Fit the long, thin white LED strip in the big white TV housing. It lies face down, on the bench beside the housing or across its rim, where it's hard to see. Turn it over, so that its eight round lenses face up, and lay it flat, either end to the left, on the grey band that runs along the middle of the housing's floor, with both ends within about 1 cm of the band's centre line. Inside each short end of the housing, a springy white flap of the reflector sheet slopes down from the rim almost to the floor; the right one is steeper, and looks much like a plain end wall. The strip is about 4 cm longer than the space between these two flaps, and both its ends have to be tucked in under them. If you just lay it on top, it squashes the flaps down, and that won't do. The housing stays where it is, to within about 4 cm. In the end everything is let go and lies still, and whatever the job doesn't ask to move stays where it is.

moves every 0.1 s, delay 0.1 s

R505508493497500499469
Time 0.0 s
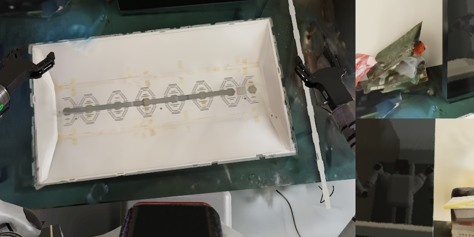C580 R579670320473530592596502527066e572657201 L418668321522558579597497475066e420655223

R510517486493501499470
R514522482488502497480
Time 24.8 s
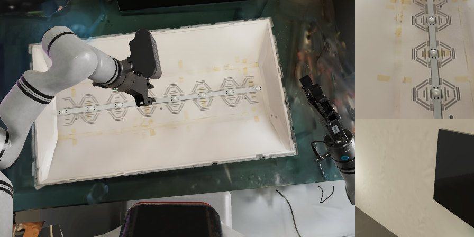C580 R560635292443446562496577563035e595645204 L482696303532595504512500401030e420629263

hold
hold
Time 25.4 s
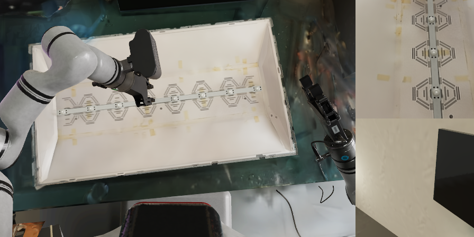C580 R560635292443446562496577563035e595645204 L482696303531595504512500401030e420629263

hold
hold
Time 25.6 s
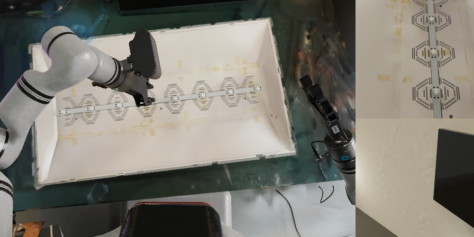C580 R560635292443446562496577563035e595645204 L482696303531595504512500401030e420629263

hold
hold
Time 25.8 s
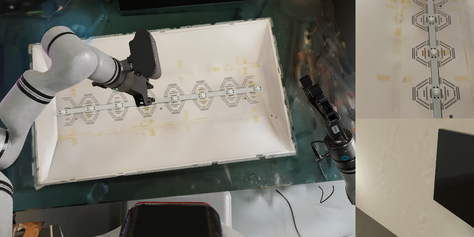C580 R560635292443446562496577563035e595645204 L482696303531595504512500401030e420629263

done
